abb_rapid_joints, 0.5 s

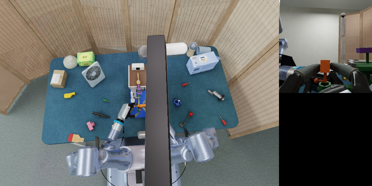R joints 15 -117 9 -78 77 -72 243, 294 -19 214, 1 91 41, 100 -2 3, 13, tips 3 80 129, 5 118 136, -7 87 84, -25 86 81, -44 91 80. L joints -2 -118 -19 -80 -65 -54 159, 294 5 131, 3 -97 -24, 97 -2 23, 24, tips -1 71 135, 1 119 143, 11 83 87, 29 84 82, 48 90 80. Camera -38 22 1253, 37 -2 -93, -8 -100 -1
T_ROB_R: MoveAbsJ [15.3,-116.9,9.1,-78.2,76.5,-72.1,243.3], vmax, fine, tool0;
T_ROB_R: g_MoveTo 12.6;
T_ROB_R: Set_thumb [2.8,79.9,129.2];
T_ROB_R: Set_index [5.4,117.9,135.7];
T_ROB_R: Set_middle [-6.9,86.8,83.8];
T_ROB_R: Set_ring [-25.1,86.2,80.7];
T_ROB_R: Set_little [-44.3,91.0,80.2];
T_ROB_L: MoveAbsJ [-2.3,-117.7,-19.5,-80.0,-65.3,-54.4,158.6], vmax, fine, tool0;
T_ROB_L: g_MoveTo 24.3;
T_ROB_L: Set_thumb [-1.2,70.6,135.1];
T_ROB_L: Set_index [1.1,119.2,143.1];
T_ROB_L: Set_middle [11.1,82.8,87.1];
T_ROB_L: Set_ring [29.0,83.6,82.3];
T_ROB_L: Set_little [47.7,89.6,80.0];

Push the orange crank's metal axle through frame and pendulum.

T_ROB_R: MoveAbsJ [17.1,-116.5,10.8,-77.3,77.3,-71.0,244.5], vmax, fine, tool0;
T_ROB_R: g_MoveTo 0.0;
T_ROB_R: Set_thumb [2.8,79.7,129.3];
T_ROB_R: Set_index [5.4,117.8,135.6];
T_ROB_L: g_MoveTo 0.0;
T_ROB_L: Set_thumb [-0.6,70.1,135.2];
T_ROB_L: Set_index [1.1,118.8,143.0];
T_ROB_L: Set_middle [11.1,82.8,87.0];
